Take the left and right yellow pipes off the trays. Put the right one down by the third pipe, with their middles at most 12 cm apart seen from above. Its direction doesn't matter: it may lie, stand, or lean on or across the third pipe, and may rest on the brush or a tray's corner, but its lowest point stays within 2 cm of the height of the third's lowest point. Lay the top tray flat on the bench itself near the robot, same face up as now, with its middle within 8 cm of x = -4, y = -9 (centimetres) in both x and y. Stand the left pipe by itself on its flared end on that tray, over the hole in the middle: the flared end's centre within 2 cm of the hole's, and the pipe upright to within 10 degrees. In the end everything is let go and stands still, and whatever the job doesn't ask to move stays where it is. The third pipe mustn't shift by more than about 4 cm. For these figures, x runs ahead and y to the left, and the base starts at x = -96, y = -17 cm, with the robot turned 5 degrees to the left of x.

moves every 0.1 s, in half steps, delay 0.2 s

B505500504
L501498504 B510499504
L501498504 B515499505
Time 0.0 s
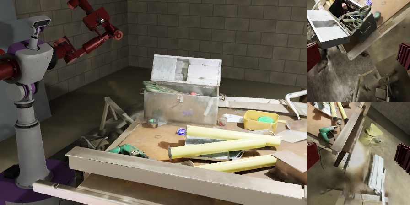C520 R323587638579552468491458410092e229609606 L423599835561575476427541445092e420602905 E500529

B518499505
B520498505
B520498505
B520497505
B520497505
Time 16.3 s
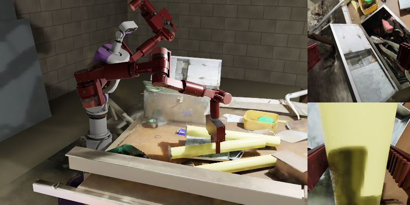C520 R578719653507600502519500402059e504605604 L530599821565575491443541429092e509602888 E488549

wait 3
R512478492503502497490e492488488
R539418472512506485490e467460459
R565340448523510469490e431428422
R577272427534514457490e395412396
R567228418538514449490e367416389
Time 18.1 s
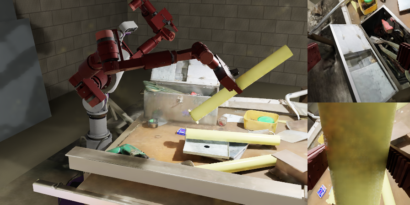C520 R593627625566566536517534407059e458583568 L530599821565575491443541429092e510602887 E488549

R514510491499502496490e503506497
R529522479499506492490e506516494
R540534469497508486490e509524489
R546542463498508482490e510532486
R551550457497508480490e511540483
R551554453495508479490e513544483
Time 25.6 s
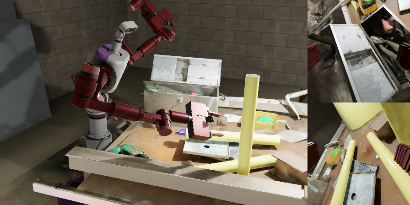C520 R572668618586534537503570428091e433608549 L530599821565575491443541429092e510602887 E488549

R415480578531486523500e459500497
R428482567525488519500e468500498
R447486548518490515500e477502500
R469492528511494509500e487502500
R489496510e496500499
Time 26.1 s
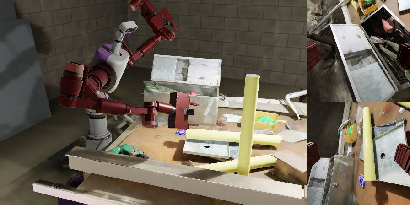C520 R549665639572539558492587451091e421608548 L530599821565575491443541429092e510602887 E488549

hold
hold
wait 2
R504502501497498499500e507494502
R516502499492496501500e520486504
R530502496486490503500e539480508
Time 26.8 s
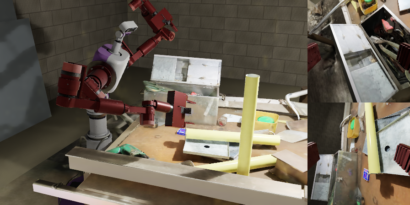C520 R546664641570539560491588454091e421607548 L530599821565575491443541429092e510602887 E488549

R546500497478484499500e557472512
R557500499475482502500e576466518
R567502504472478505500e592464527
R577502509470476506500e605466535
R582502516467476509500e615470545
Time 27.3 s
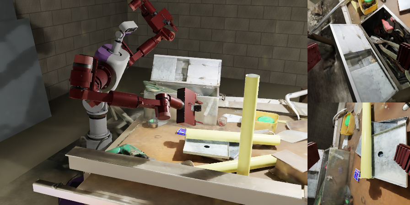C520 R557664640562550561496579439091e434601552 L530599821565575491443541429092e510602887 E488549

R586502523466478512500e623476555
R585502532469480513500e627484566
R580504542469482515500e626494577
R574506548472486518500e622506585
R566506556477490519500e616516591
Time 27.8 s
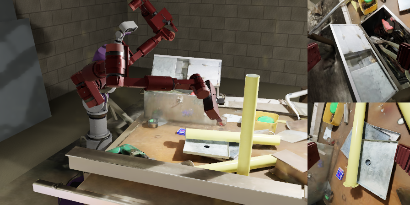C520 R579664645543573553504557418091e465595566 L530599821565575491443541429092e510602887 E488549

R552512558480492522500e605522595
R536518566483494523500e595528598
R522520564487498524500e580532591
R510524558491498522500e566534585
R501526552493500522500e552532577
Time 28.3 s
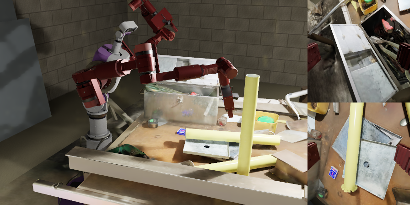C520 R593666659523589539501540408091e493599590 L530599821565575491443541429092e510602887 E488549

R495524542494500519500e539526565
R493518534496500514500e527520548
R495510521499500509500e514512527
R496504508e506504511
hold
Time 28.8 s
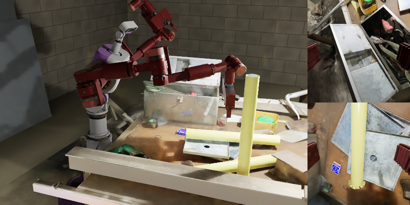C520 R593672670508594534494534406091e505606606 L530599821565575491443541429092e510602887 E488549

hold
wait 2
R507572525499502503500e513534514
R508706571499500504500e535600539
R495730582500498506500e534614543
R487618543e516560522
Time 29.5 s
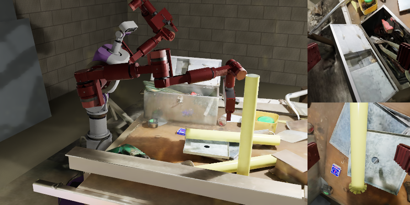C520 R595684675507594534493534406091e507610609 L530599821565575491443541429092e510602887 E488549

R496524512
R500500500
hold
hold
hold
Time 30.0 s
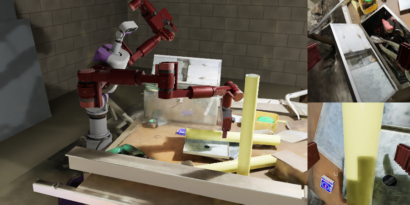C520 R593707684503594534494534406091e511624615 L530599821565575491443541429092e509602888 E488549

R501522504e501512502
R505566513500502500500e506534511
R501576516e505540513
R497538510e501520504
R499508503
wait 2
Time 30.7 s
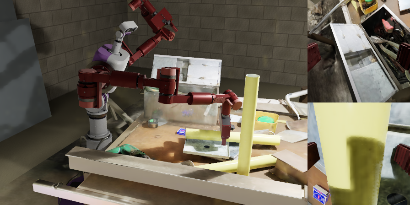C520 R593718686504594534492534406091e512630617 L530599821565575491443541429092e510602888 E488549

hold
R500498500499502498460
R500498500499502498460
R501500497500500500460
R500500500500500500460
R500500500500500500460
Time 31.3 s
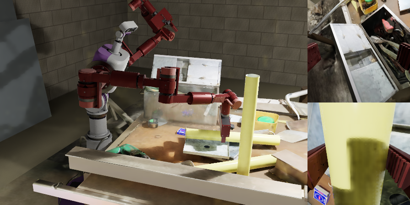C520 R593718687505594534492534406058e512629617 L530599821565575491443541429092e510602888 E488549

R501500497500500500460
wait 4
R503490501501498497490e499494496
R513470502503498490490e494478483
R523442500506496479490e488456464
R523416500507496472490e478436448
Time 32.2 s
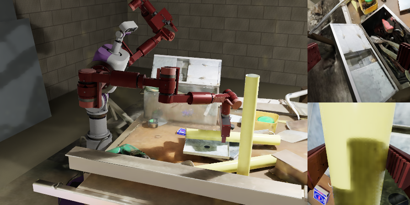C520 R594717686506594534493534406058e511628615 L530599821565575491443541429092e510602888 E488549

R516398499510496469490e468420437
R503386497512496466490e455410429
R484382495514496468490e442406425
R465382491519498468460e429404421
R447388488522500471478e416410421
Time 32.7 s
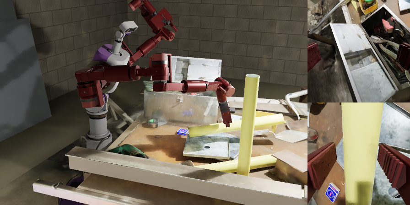C520 R597692687529585544508543410035e503610601 L530599821565575491443541429092e510602888 E488549

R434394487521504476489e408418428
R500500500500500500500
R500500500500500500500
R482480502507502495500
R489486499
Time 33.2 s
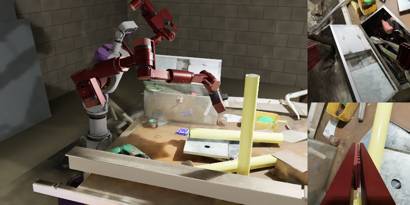C520 R589674685543573553515552416000e489593588 L530599821565575491443541429092e510602887 E488549

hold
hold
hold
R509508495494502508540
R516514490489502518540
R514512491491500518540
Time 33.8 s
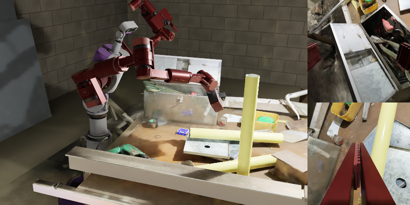C520 R588672685543573554515553416008e489592587 L530599821565575491443541429092e510602888 E488549

R516510490492500513540
R512510492490500514539
R511508494492500513518
R511508496494500513500
R509508495493502511500
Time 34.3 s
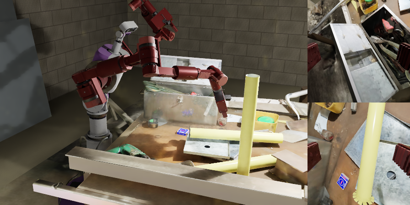C520 R591675682532583546507547412090e494593595 L530599821565575491443541429092e510602888 E488549

R509508495495502510500
R509506497495500510500
R508506497494500508500
R506506498496500508500
R506504498496500508500
